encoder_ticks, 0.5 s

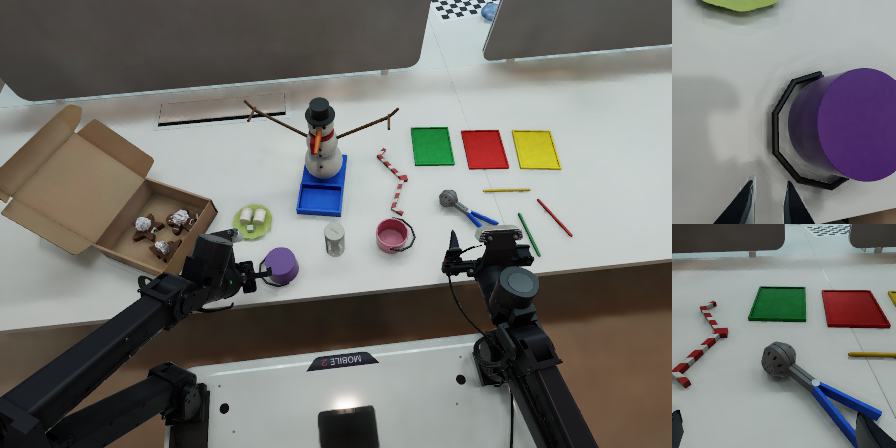R joints 8 1 1 -11 10 3, 239 -303 117, 97 -4 -22, -5 -100 -2, 88. L joints -30 59 31 -27 -1 -29, 230 174 61, 46 -27 -85, -7 -96 27, 17. Camera -101 5 824, 49 -3 -87, -11 -99 -2
2135,2055,2062,1918,2157,2080,88,1712,2718,2398,1737,2039,1722,17

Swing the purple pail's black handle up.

2135,2055,2062,1918,2157,2080,88,1714,2768,2388,1795,2043,1722,15
